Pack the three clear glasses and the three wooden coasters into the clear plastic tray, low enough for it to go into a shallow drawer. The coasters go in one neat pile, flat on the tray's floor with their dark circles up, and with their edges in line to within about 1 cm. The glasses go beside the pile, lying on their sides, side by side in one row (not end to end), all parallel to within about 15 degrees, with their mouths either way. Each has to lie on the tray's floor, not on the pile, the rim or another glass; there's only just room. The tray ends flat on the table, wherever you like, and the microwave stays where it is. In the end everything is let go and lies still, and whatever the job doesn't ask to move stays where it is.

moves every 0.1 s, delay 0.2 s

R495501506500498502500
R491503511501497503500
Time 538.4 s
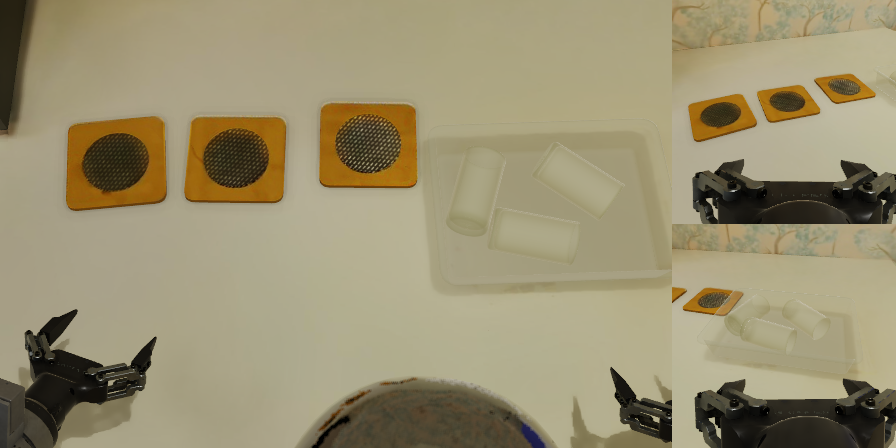C566 R594744318482558579597499523103e588699172 L436744327529558577594497467104e438711183

R481506524501494506482
R473509533500491509482e543517533
R466510543499490509460e552521547
R464515548496491509468
R460513552494493507464
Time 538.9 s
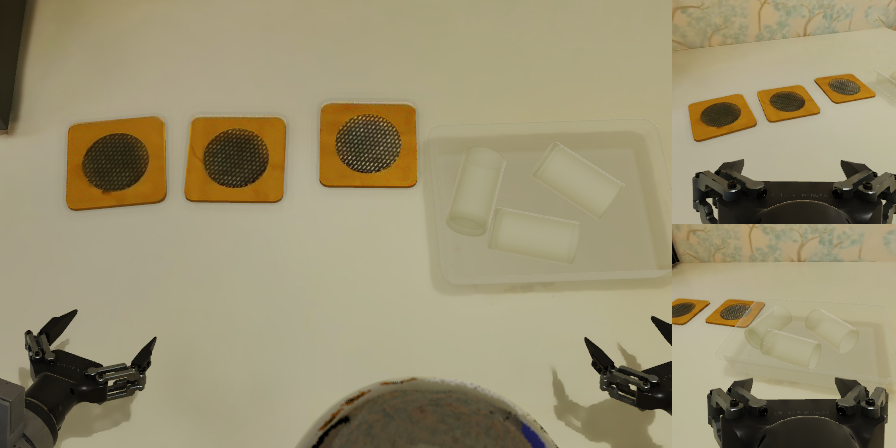C566 R582748332466555576593510535079e602705186 L436744327529558577594497467104e438711183

R462512553493496504478e545516573
R459507553493499500488e568484584
R462510550491501495500
R460506549492504491500
R461503552493506487500e518484615
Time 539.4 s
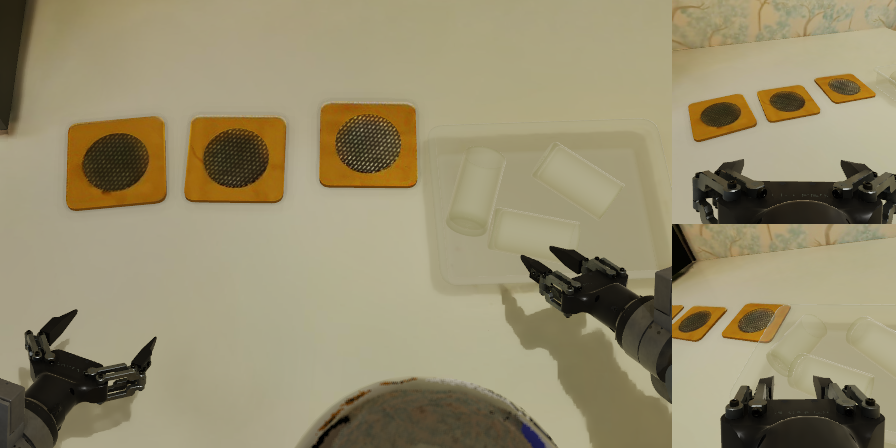C566 R561754358459563566591521536042e622711225 L436744327529558577594497467104e438711183

R460504552495509483500e491496616
R463508555497513479500e460511611
R460513547499513481500e439523591
R466515541500513482500
R481517525499510487500
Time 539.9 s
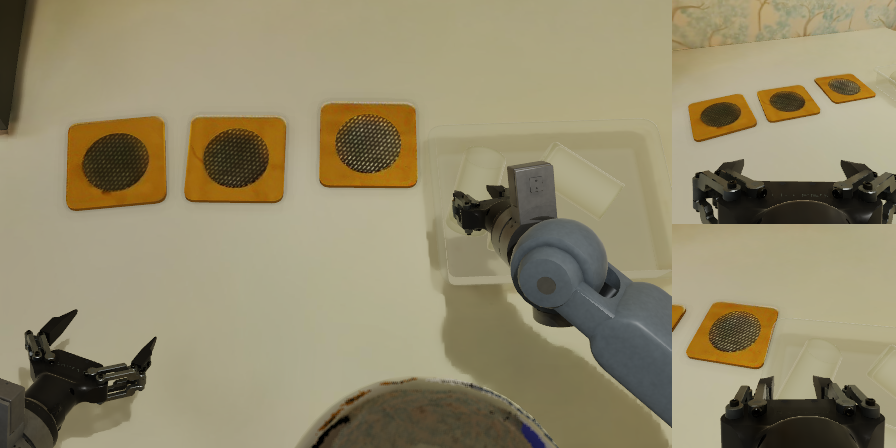C566 R542757383493575566599495515042e620711273 L436744327529558577594497467104e438711183

R487513515499506492500e472497531
R500507509500504496500e492491519
R500501505
hold
hold
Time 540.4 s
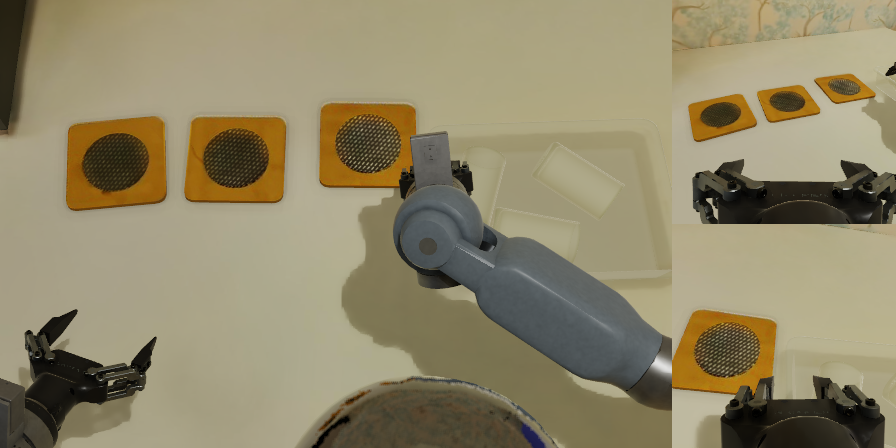C566 R536762391510575565598483505042e602714291 L436744327529558577594497467104e438711183

hold
R502508506
R503514511
R504515512e502487513
R500508507e505482516
R504504507
R503506507
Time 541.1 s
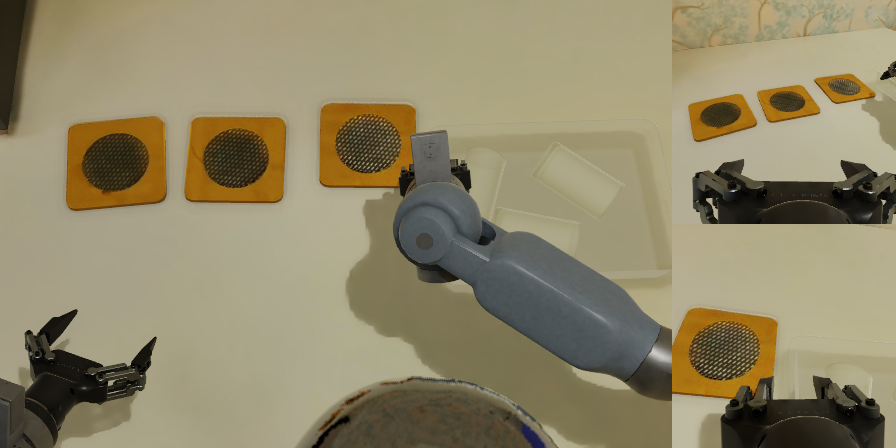C566 R536768394510575565598483504042e603712294 L436744327529558577594497467104e438711183

R502508506e502487511
R501506505e503483514
R503502506
R503504505
R501505504
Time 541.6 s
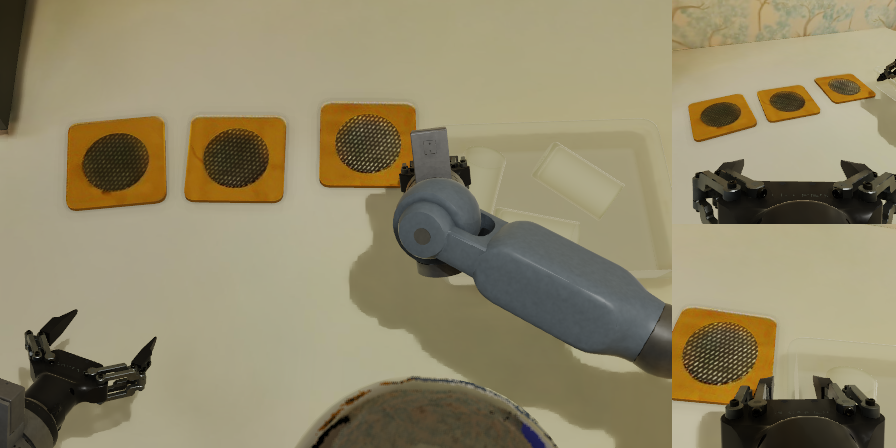C566 R537770397510575565598482504042e604706299 L436744327529558577594497467104e438711183

R500504505e500488510
R499502503500500500460e500488510
R501499503500500499460
R501500500500500499469
R500500500500500500489
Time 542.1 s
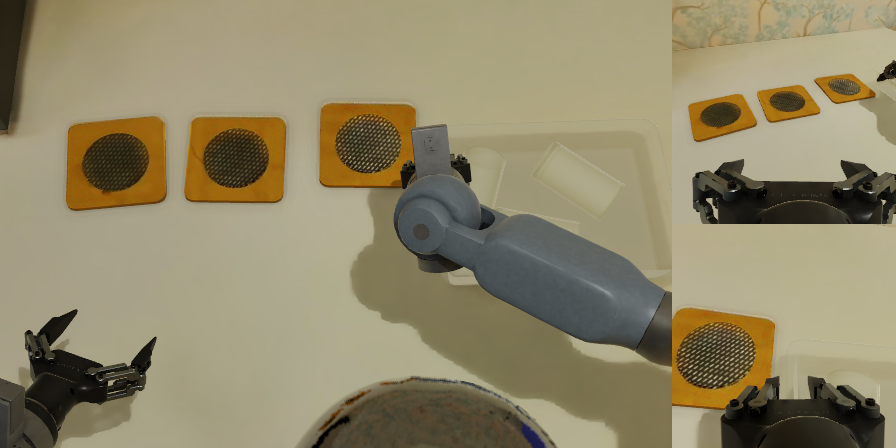C566 R537772398511575565598482504011e604703301 L436744327529558577594497467104e438711183

R499500500500500500495
R499500499500500500495
R499500499500500500495
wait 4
R499500498500498500495
R498500495
R497500489500495500495
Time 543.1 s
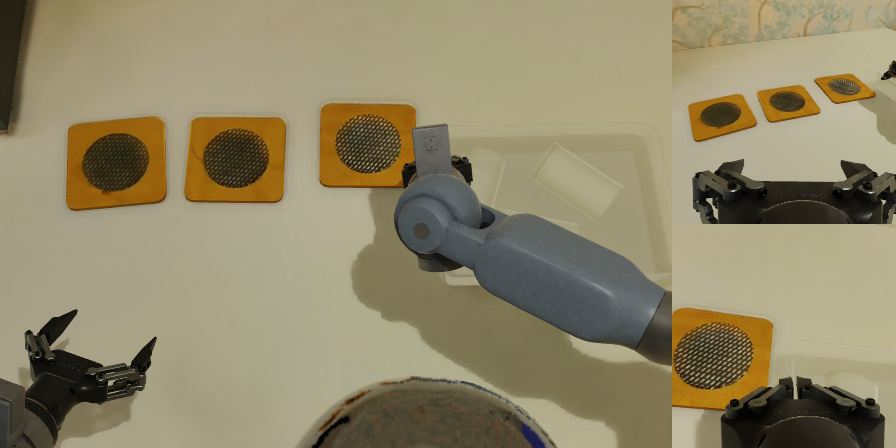C566 R537772398510575565598482505005e605702301 L436744327529558577594497467104e438711183

R495500485500493500495e514488498
R495500479500490500495e519484497
R493500475499488500495
R494500471499487500495
R493500469500486500495
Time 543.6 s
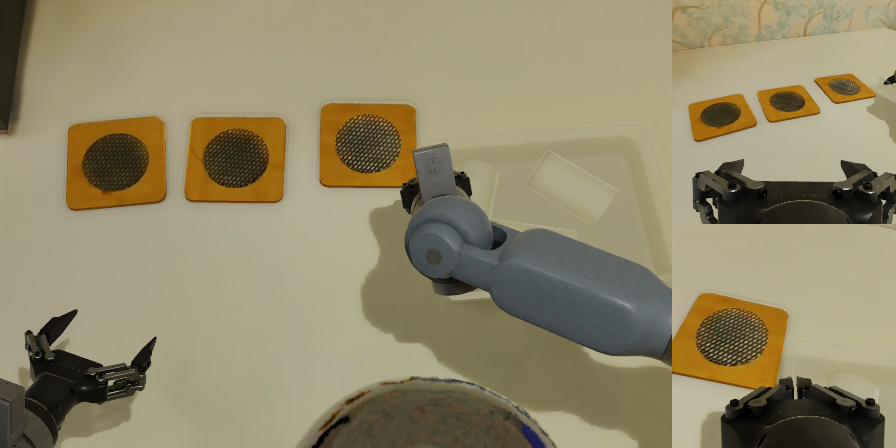C566 R535772390501575566597482518005e612698299 L436744327529558577594497467104e438711183

R495500467500486500496
R495500467500486500496e522481489
R497500468500486500496e522479489
R498500468499486499496
R500500467499486499496
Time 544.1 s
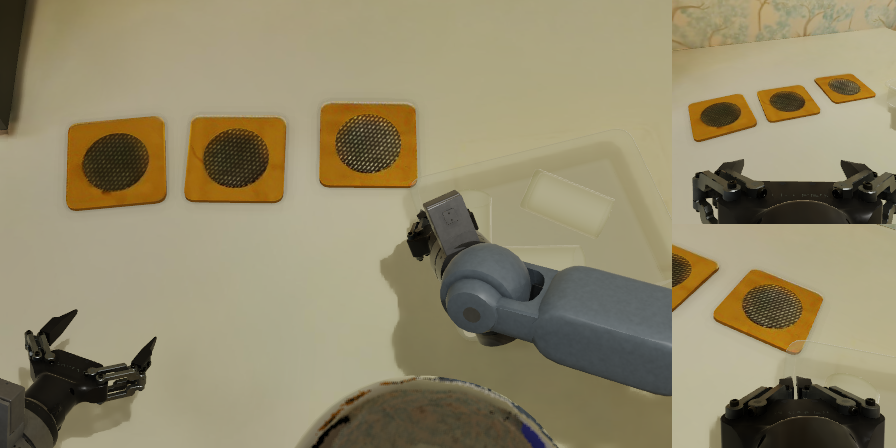C566 R531772374484575565589482542005e623691292 L436744327529558577594497467104e438711183

R500500467500486500495
R502500468500486500495
R503501468499486500495
R504500469499487500495
R505500469499487500495
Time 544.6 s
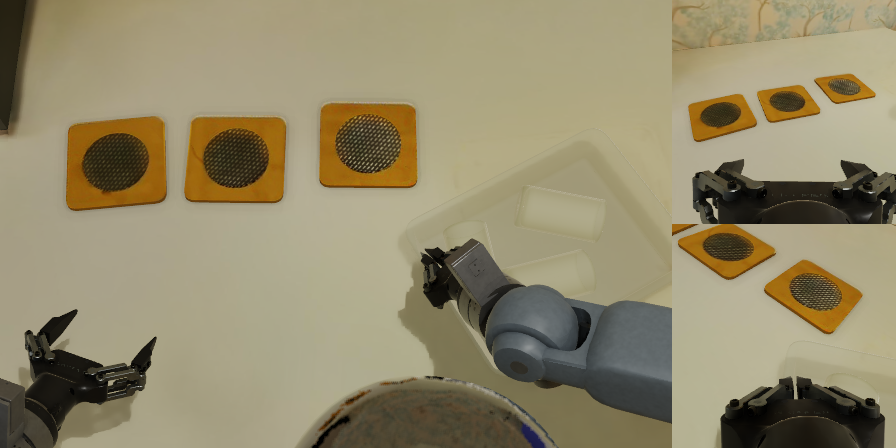C566 R531772358468575558575482564005e633683283 L436744327529558577594497467104e438711183

R506501469499487500495
R507501471500488500495
R506501482500492500495
R506501485499494500495
R506501484499493499495
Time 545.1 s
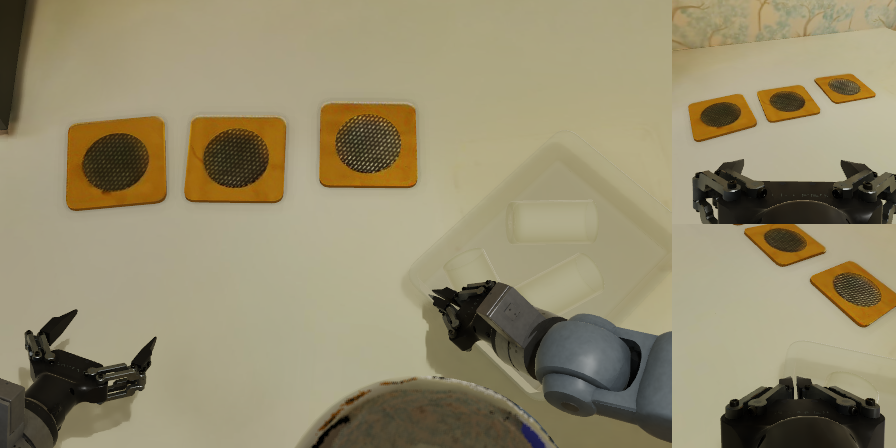C566 R533772345456575550560482578005e640675274 L436744327529558577594497467104e438711183

R506501485499493499495
R505501490499496500495
R505501492500497500495
R504501492500496500495
R504501492499497500495
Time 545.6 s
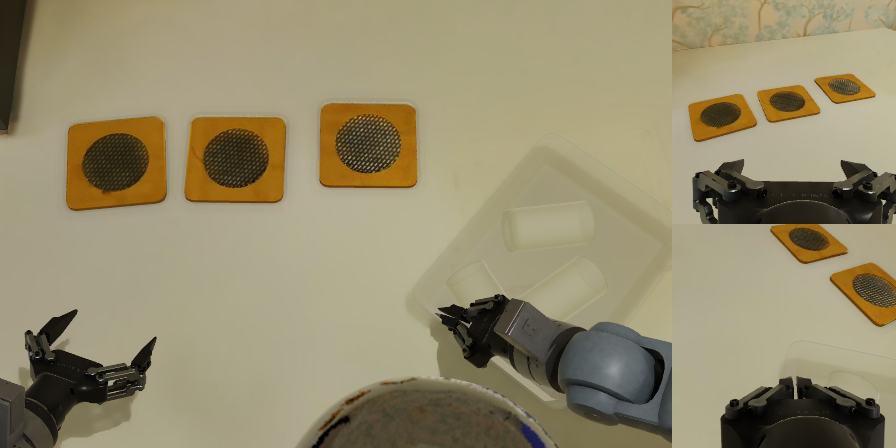C566 R535772339452575546551482584005e642672270 L436744327529558577594497467104e438711183

R505501493499497499495
R504501494
R504501495500498500496
R504501494500497500496
R504501496500499500529
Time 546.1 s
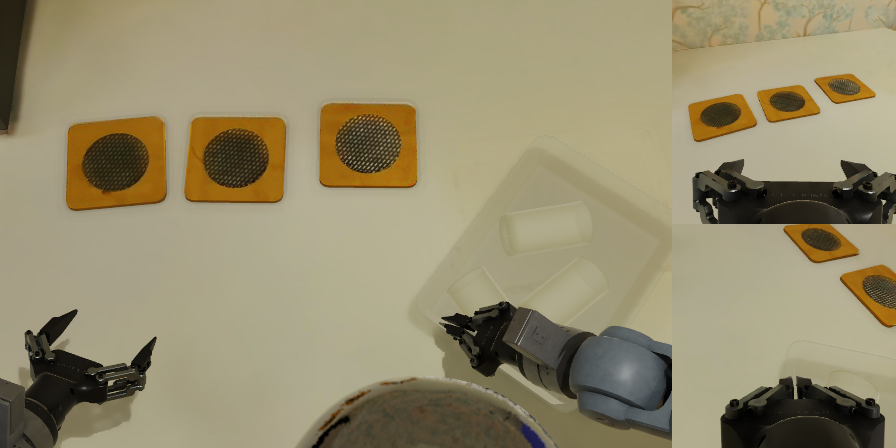C566 R535772336449575543547482587005e643670268 L436744327529558577594497467104e438711183

R503501499500500500529
R502500500500500500523
R502500500500500500507
hold
hold
